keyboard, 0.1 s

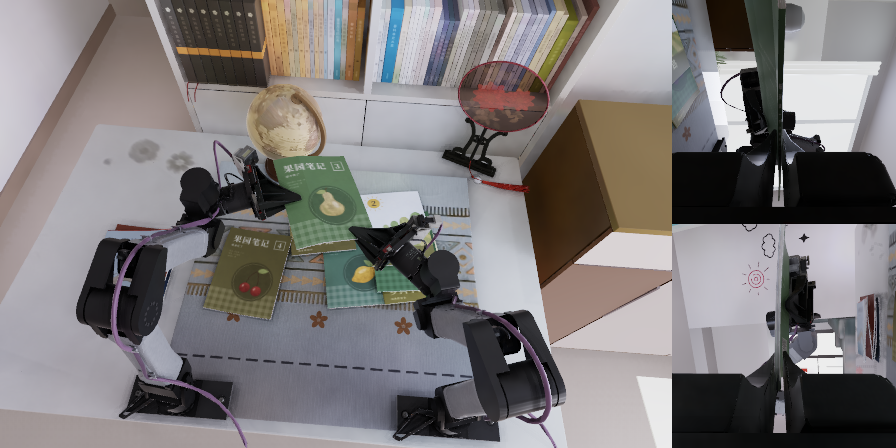R 56 732 408, -70 -11 70, -22 97 -7, 4. L -71 715 477, 96 -5 29, -6 -100 2, 4. Camera 966, 2 87 50, 100 -2 0

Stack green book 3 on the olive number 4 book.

R> x4 L> x4
